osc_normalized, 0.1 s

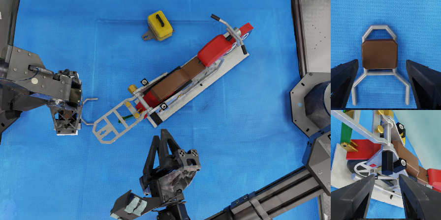R -100 -1 159, 92 25 -31, 39 -49 78, 26. L -18 235 32, 1 24 -97, 100 6 2, 53. Camera -141 5 675, 19 -3 -98, 1 -100 4

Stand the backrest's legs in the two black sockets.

[0.000, 0.000, 0.000, 0.000, 0.000, 0.000, 0.14, -0.002, 0.014, -0.017, 0.007, 0.014, 0.006, -0.66]
